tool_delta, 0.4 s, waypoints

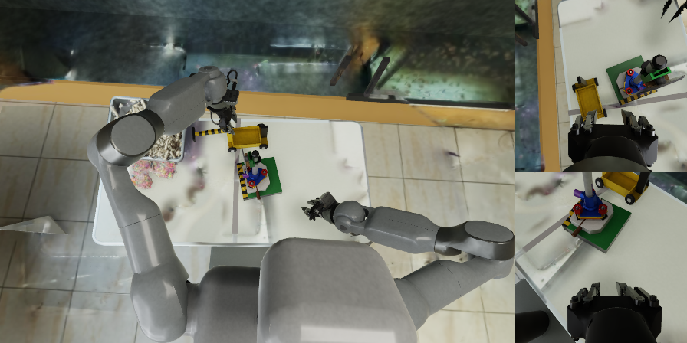R 212 1256 272, -30 90 30, 71 0 71, 33. L -71 1069 528, 22 97 2, -16 6 -98, 50. Camera 1388, 1 95 31, 100 -1 0

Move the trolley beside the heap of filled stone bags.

R498503501500499500501 L437455571509497479505
